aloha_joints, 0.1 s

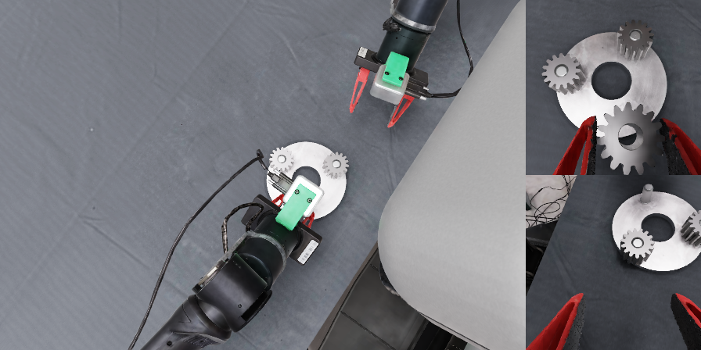R joints 8 109 -39 -5 -42 -42, 207 -189 99, -13 68 -72, 98 18 -1, 57. L joints -6 145 -41 43 60 -11, 227 8 83, -3 -63 -78, -100 4 1, 42. Camera 221 111 784, 11 -17 -98, -84 -54 0
[-0.101, 2.532, -0.717, 0.754, 1.046, -0.200, 0.46, 0.131, 1.909, -0.688, -0.094, -0.732, -0.734, 0.62]

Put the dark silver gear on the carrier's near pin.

[-0.051, 2.546, -0.717, 0.803, 1.045, -0.194, 0.34, 0.136, 1.903, -0.689, -0.095, -0.736, -0.727, 0.64]
